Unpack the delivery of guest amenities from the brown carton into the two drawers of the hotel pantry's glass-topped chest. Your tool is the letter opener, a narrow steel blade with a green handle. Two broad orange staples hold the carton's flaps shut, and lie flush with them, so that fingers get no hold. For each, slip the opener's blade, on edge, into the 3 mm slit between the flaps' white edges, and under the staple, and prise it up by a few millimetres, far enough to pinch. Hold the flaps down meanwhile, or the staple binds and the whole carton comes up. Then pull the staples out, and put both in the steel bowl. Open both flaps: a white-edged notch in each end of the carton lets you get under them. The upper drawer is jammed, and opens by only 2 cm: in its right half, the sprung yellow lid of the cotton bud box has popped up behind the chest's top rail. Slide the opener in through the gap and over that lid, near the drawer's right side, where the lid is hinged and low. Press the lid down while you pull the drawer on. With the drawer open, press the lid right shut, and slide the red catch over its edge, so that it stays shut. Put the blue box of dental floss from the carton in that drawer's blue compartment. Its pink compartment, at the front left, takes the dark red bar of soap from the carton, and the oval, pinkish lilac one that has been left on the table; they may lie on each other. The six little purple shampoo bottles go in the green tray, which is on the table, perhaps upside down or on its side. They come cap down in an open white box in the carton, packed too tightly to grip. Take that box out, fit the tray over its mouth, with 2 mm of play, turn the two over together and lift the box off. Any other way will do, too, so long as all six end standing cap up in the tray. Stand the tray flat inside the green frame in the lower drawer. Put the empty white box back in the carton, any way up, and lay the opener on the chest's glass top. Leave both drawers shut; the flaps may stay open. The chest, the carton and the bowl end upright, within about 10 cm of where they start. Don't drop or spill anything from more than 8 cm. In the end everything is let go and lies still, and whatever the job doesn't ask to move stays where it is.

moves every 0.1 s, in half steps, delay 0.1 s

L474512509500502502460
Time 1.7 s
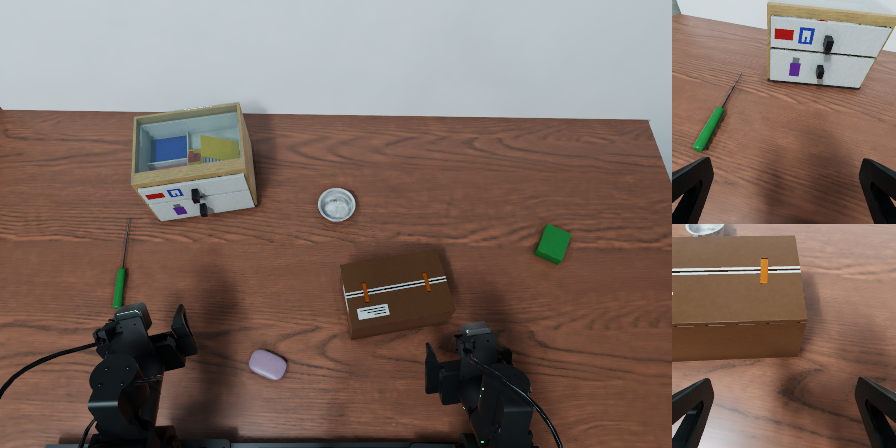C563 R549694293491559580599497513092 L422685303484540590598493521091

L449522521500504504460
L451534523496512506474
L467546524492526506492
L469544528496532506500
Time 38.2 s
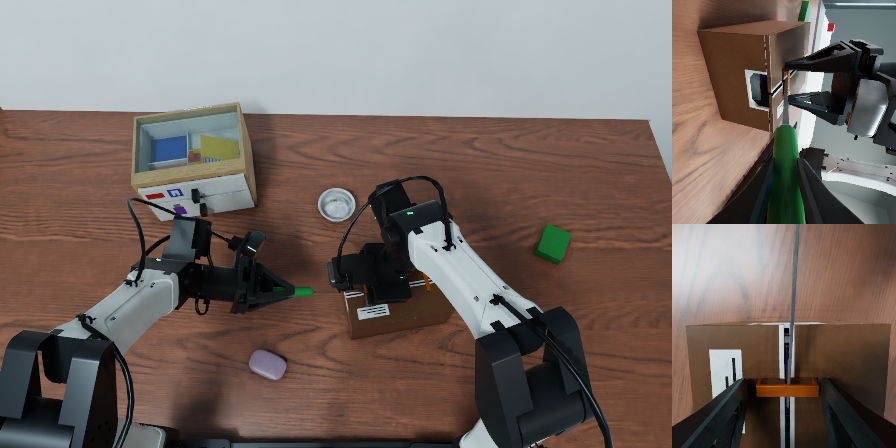C563 R511695316469595493482502598049 L480683313595533499533406507015

R511524489496500494500 L506480494502504492490
R511522489496500494500 L506480496502504492490
R511522489496500494500 L506480496502504492490
R511522489496500494500 L506486496502502494490
R511524489496500494500 L506486496502502494490
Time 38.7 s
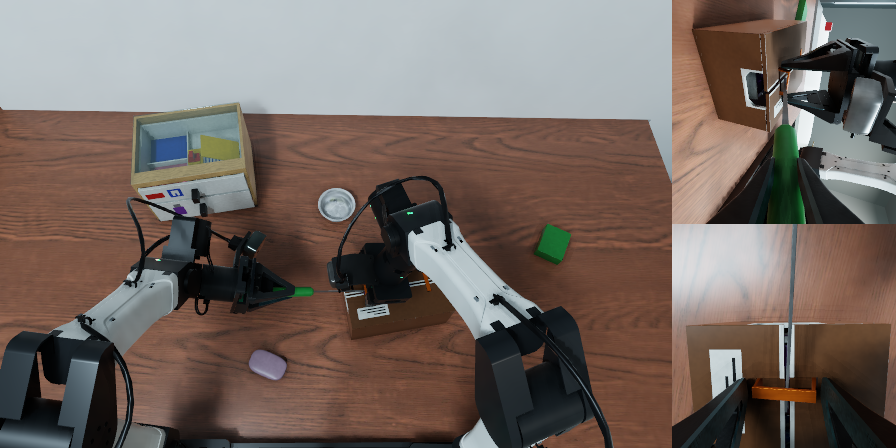C563 R511695316469595493482502598049 L480682313595531498531405506015

R511524489496500494500 L504488496500502494490
R511524489496500494500 L504488496500504494490
R511524489496500494500 L504490498500504494490
R511524489496500494500 L504488498502504494490
R511524489496500494500 L504488498500502494490
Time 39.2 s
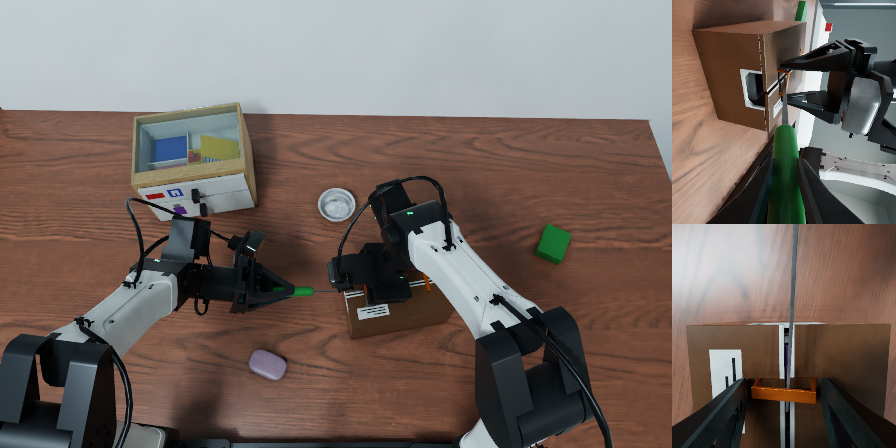C563 R511695316469595493482502598049 L480682313595532499532405506015

R511524489496500494500 L504488498500502494490
R511524489496500494500 L504490498500502494490
R511524489496500494500 L502490498500502494490
R511524489496500494500 L502490498500502494490
R511524489496500494500 L504490498500502494490
R511522489496500494500 L504490498500502494490
R511522489496500494460 L502490498500502494490
R511524489496500494460 L502490498500502494490
R511524489496500494463 L502490498
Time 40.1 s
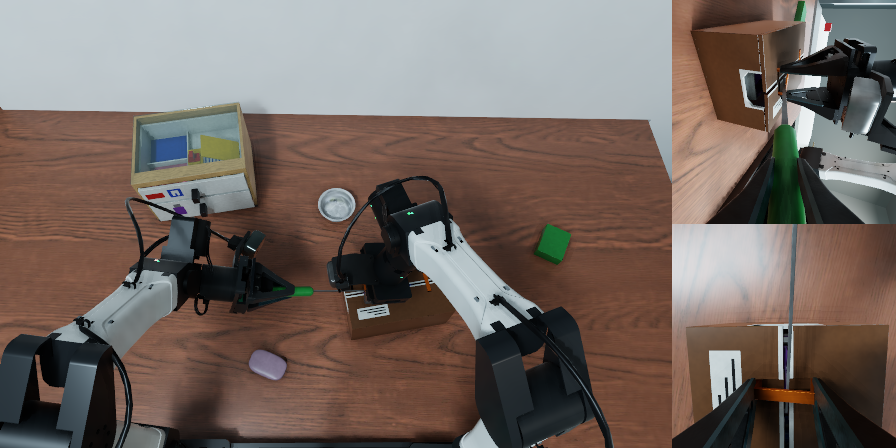C563 R511694316468595493482502598037 L480682312595531499531405506015

R513524489496500492463 L504490498500502494490
R513524489496500492463 L504490498500502494490
R513524489496500492490 L502490498
R513524489496500492490 L502490498
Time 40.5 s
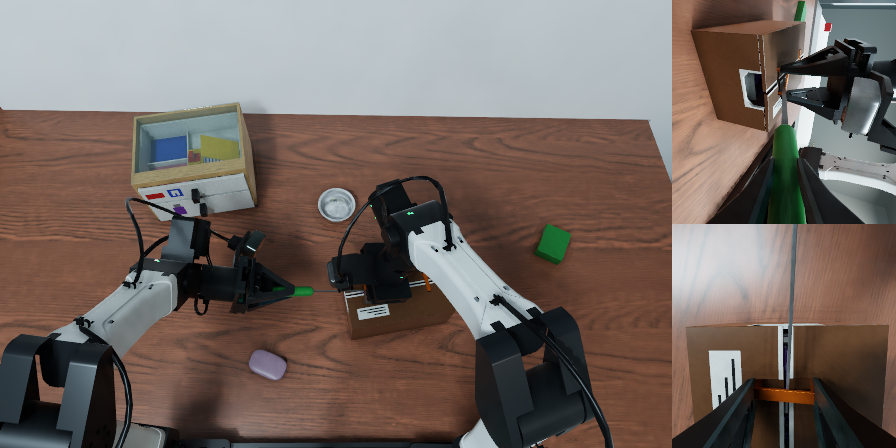C563 R511694316468595493482502598037 L480682312595531499531405506015

R513524489496500494490 L502490498500502494490
R513524489496500494490 L504490498500502494490
R513524489496500492490 L490492493
R513524489496500492490 L477496487500500496490
R512522491496500494490 L469498482504500496490
R510520491496500494490 L467502482508498496490
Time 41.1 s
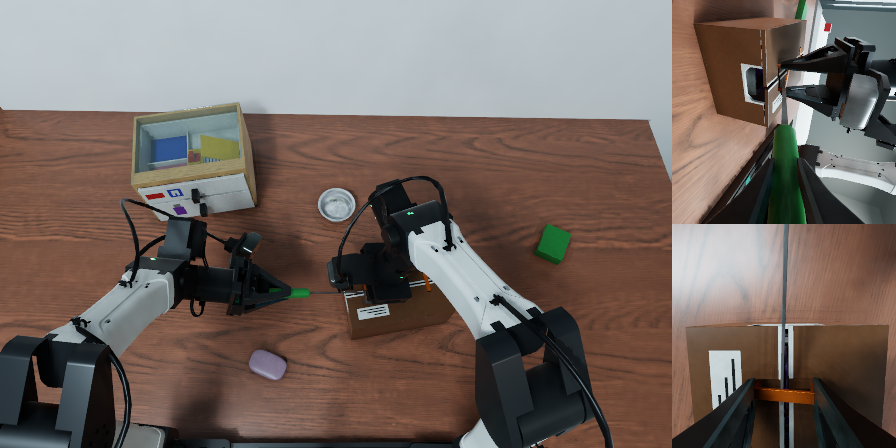C563 R511694316468595493482502598037 L478681311595531499531405509015

R510518491498500494490 L469504478508500498490
R510516493 L470506470506502498490
R508514494 L481528477500502504490
R508510494498500496490 L481572489493500518490
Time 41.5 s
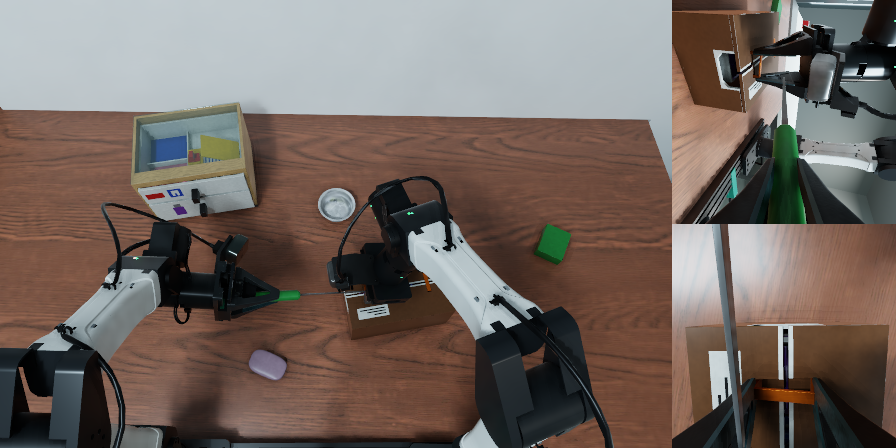C563 R511695316468595493482502598037 L474674308598518499518402505015

R506508494 L483598491479500527490
R504506496 L481614491468500532490
R504504496500500498490 L481608491470498534490
R502502496 L481596489478500535490
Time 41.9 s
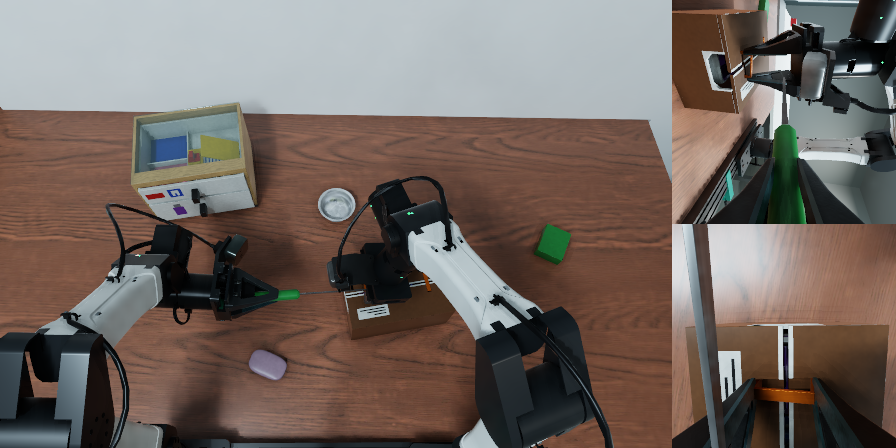C563 R511695316468595493482502598037 L474675308599513498514401505015

R502502496 L483586485480500535490
R502502496 L483588485480500535490
R502502496 L483588485478500535490
R502502496 L483588485478500535490
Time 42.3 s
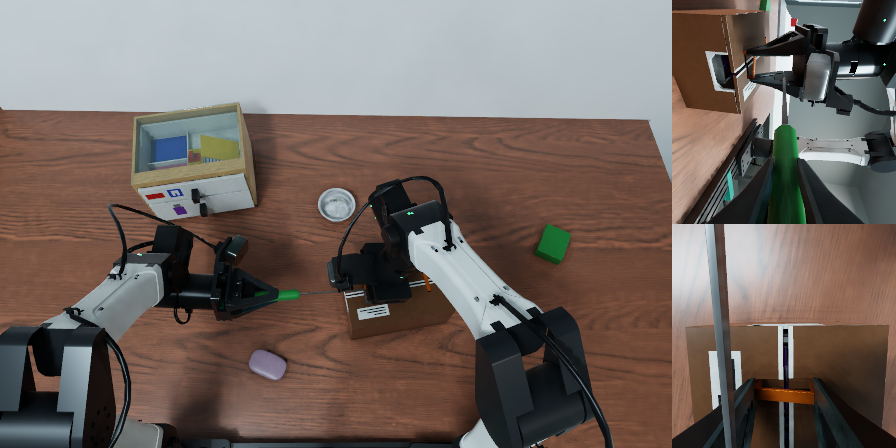C563 R511695316468595493482502598037 L474676309599513498513401506015

R502500496494500498490 L483582485482500535490
R502500496488500497490 L485572485488502535490
R502496500486500497490 L489556485494502530490
R502494500484500497490 L491544484498502528490
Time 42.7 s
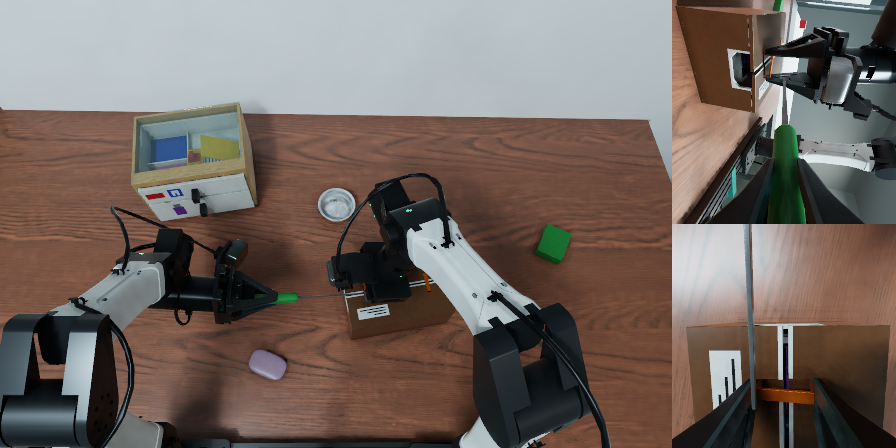C563 R511695316469595491482503598037 L473680309599517498517402511015

R500490498490500499490 L491534488499502524490
R500486498 L493530490499502520490
R500478498 L494526492501502520490
R500472498 L494526492501502518490
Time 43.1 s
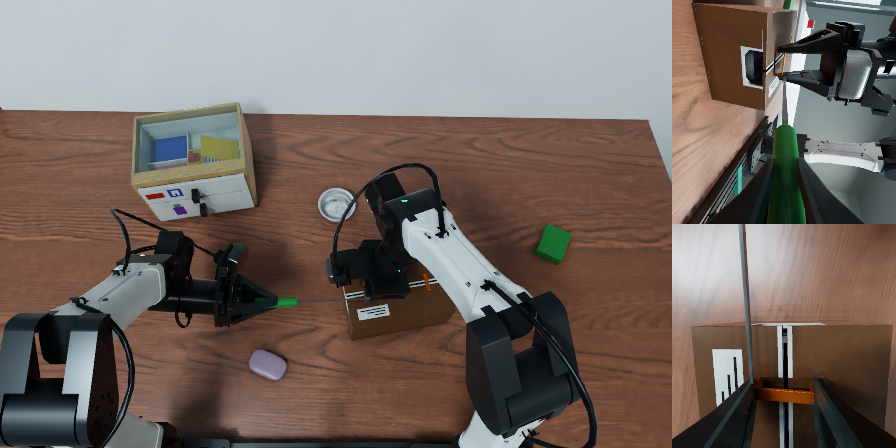C563 R511694316471595485483510598037 L473682308598520498520403513015

R498472502 L494526492501502518490
R496468506 L494526492501502518490
R494466508 L494522494501502518490
R494464508504500504490 L496516496501500514490
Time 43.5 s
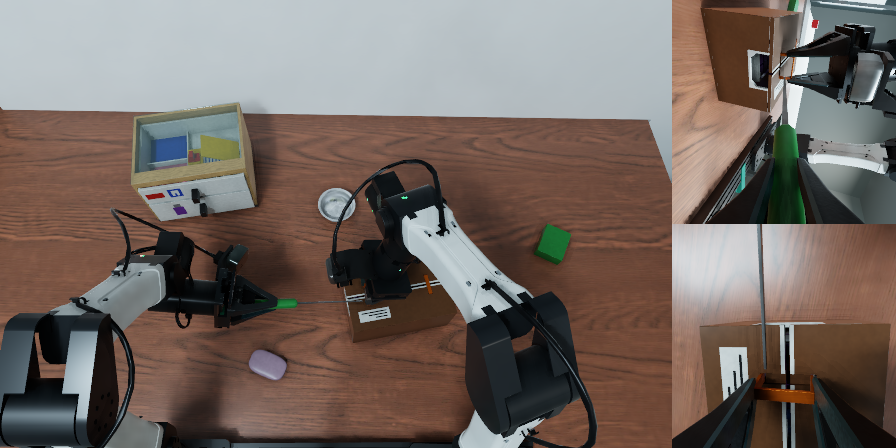C563 R512693315472594483483513598037 L473683307597522498522403513015

R494464508504500506490 L496510496503500510490
R496468508504500506490 L498506496498500506490
R494474508506500506490 L498508500
R494476508506500506490 L498506500
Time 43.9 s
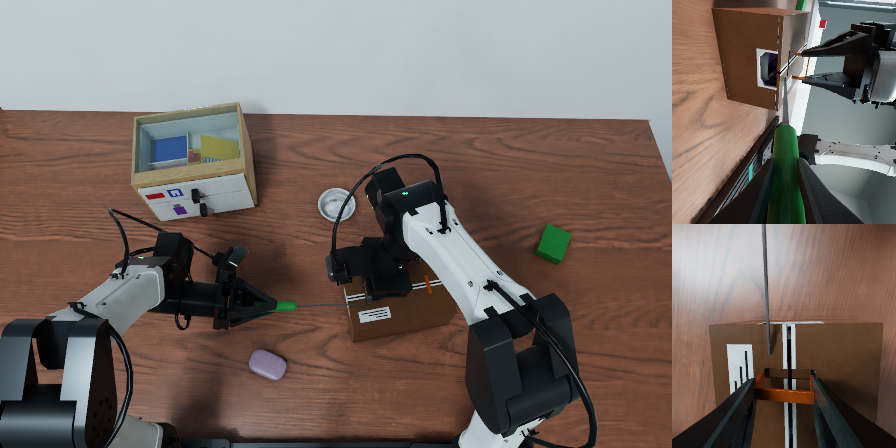C563 R512690315472594482483513598037 L472684307596527497527404512015

R494478508506500506490 L498506502
R494478508506500506490 L498506502
R494478508506500506490 L498506502
R494478506504500506490 L498506502
R496482504 L498506502
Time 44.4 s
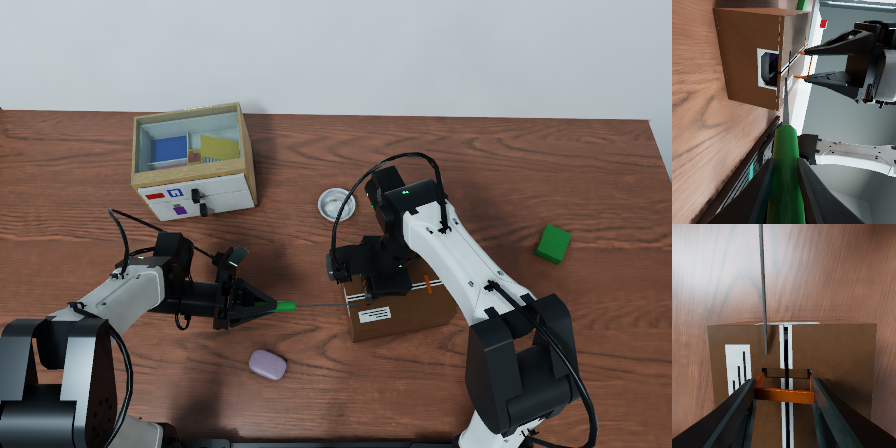C563 R511690315472594483483513598037 L472684307596527497527404512015

R498486502 L500504502
R500490500 L500504502
R502492502
R502494502
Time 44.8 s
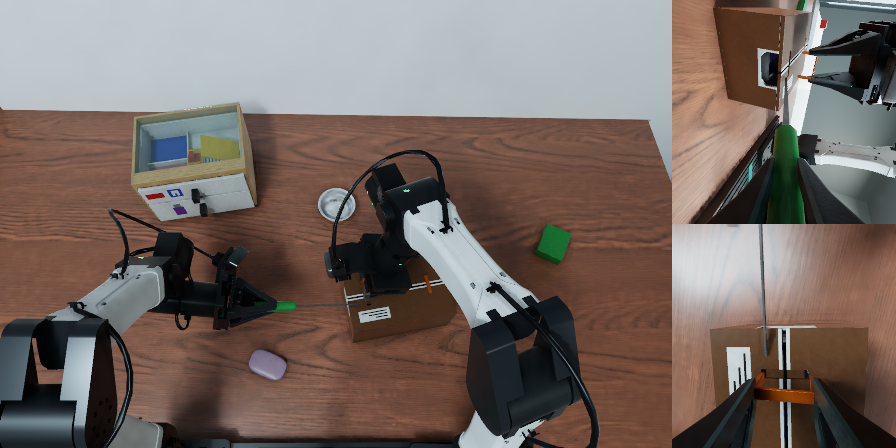C563 R511688315470594484483511598037 L472684307596527497527405513015

hold
hold
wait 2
R493482522502508500490 L500492502504500502490
R484464545504516500490 L500480502510500501490
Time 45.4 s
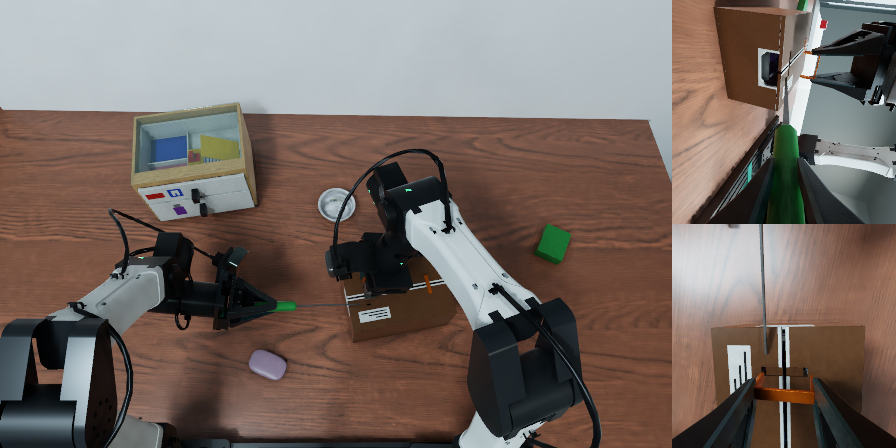C563 R511687316470594484483511598037 L472684307596527497527405513015

R481464551504518500490 L500476502512500501490
R479500559498524498490 L500468504514498501490
R476532565494530496490 L502462504516498499490
R474548576492536496490 L502458504516498497490
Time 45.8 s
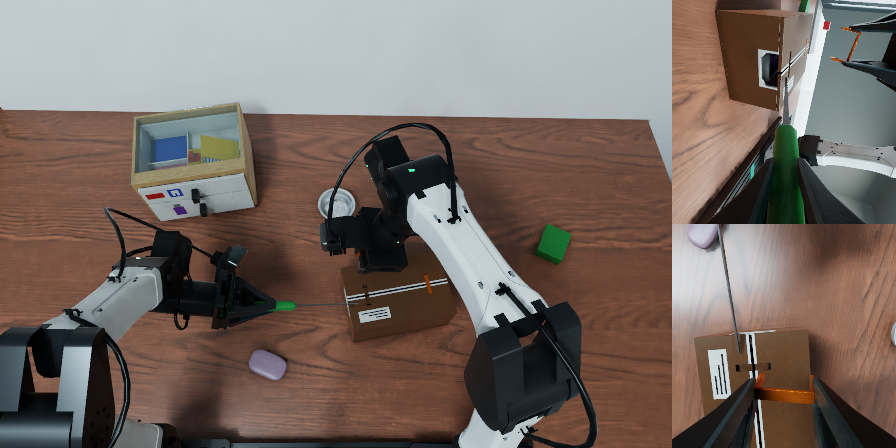C563 R508678325466594494489503599037 L472683307595530499530405511015

R479542559494530496490 L504462502514500493490
R479538561494530496490 L504466500512500491490
R476538569498532496490 L506466500509500489490
R471546586500536496490 L506468500509500489490
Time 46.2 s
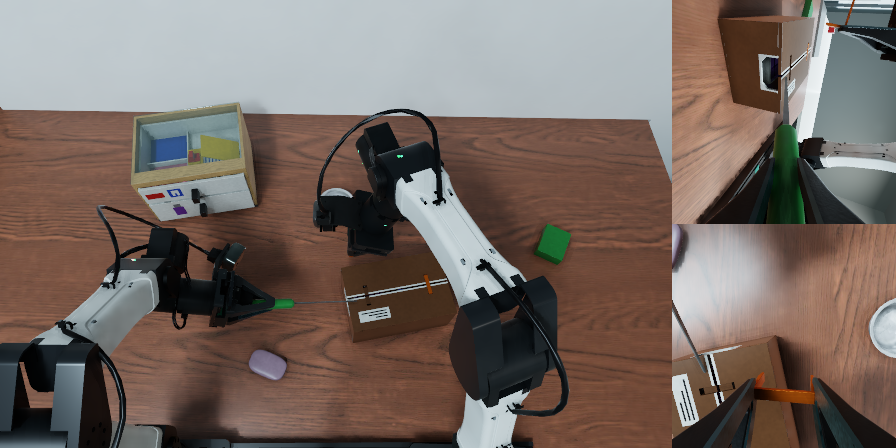C563 R505681333465594497501504600037 L472682307594533500533406509015

R479546559496530494490 L506468500509502487490
R481550559494532494490 L506470500509502487490
R478548569496536496490 L506470500509502487490
R476550575498538496490 L506470500509502487490
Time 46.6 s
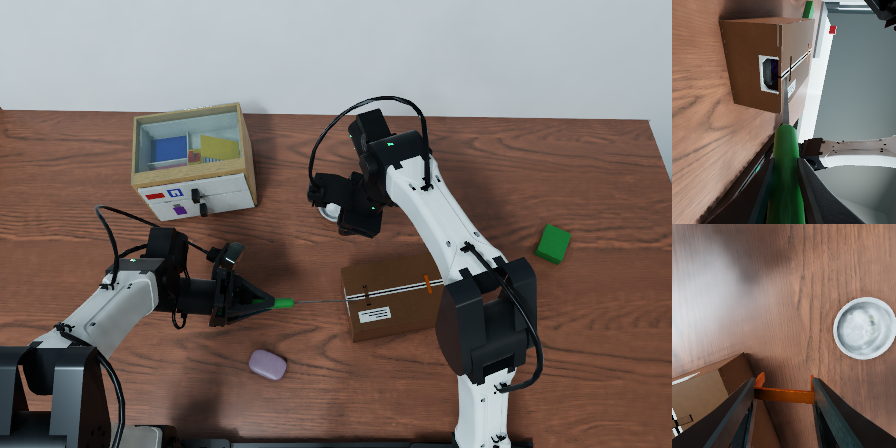C563 R501683346464593506518500598037 L472682307594534501534406508015

R478560575496544494490 L518466501507502490490
R476562577498550494490 L528468502504500494490
R481556555496540494490 L524476499
R486558545494544494490 L531486488484498499490
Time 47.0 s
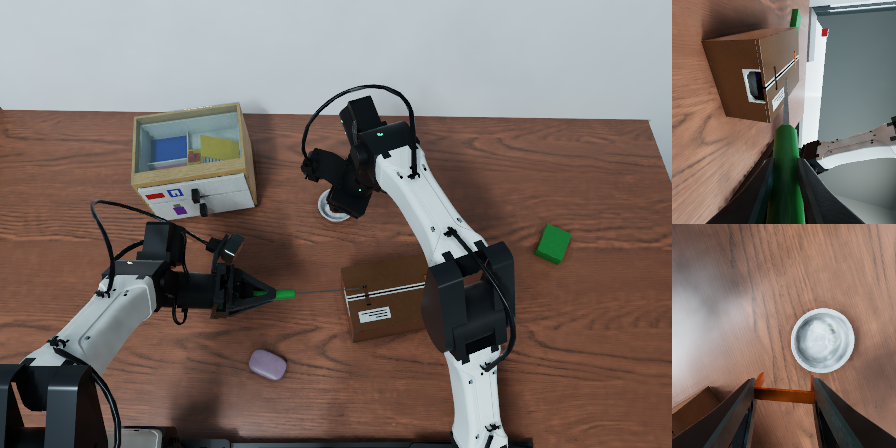C563 R497686359465592516536498593037 L473677310595532504532405498015

R489558549496548494490 L538494490480498501490
R493564548498556494490 L550490491480496507490
R498572538494560492490 L554490493477494511490
R505574524492562492490 L558496497475492513490
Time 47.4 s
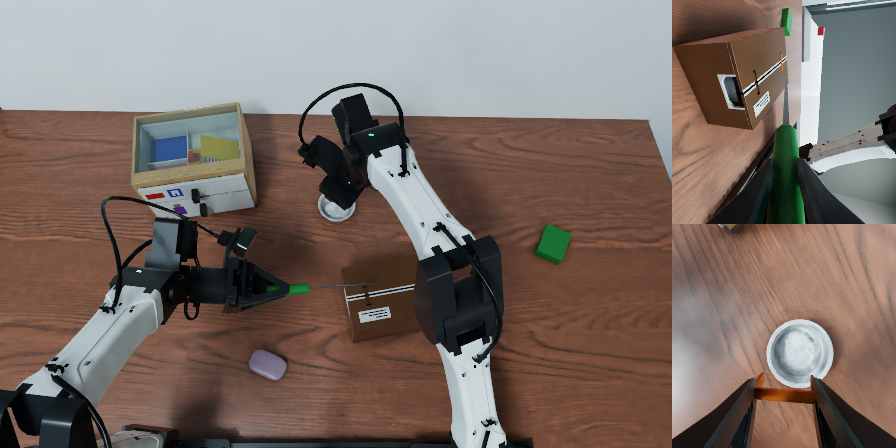C563 R496689366468592524553496585037 L479673310595531504531405496015

R511582513489562491490 L558500503477492513490
R516596505487562491490 L555506511481494513490
R520606501487562491490 L551506517485496511490
R516612497487548491490 L545504526490498509490
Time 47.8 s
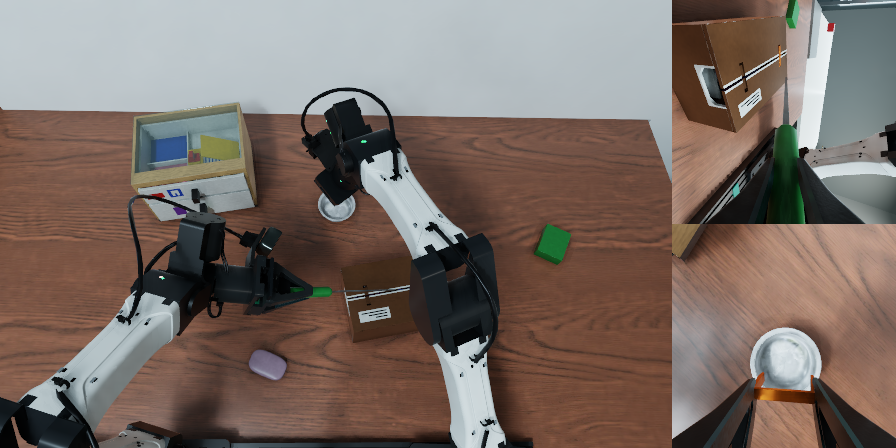C563 R497692372476591534576496565037 L489671309593537501537407502015

R514610491487534489490 L539510524490500507490
R509604487487522489490 L533510520494500506490
R507598486487514491490 L529508516496500504490
R505582486489510491490 L521506513
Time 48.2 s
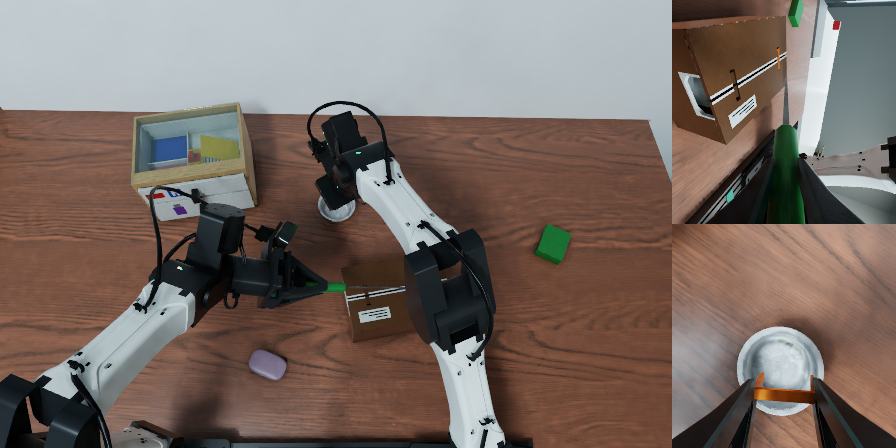C563 R498700373481591536585497553037 L495672311592539499539408504015

R505572486489508491490 L521506513
R503564486491506490490 L523506515496500504490
R503562486491506490490 L525506515
R503564486491506490490 L525506515
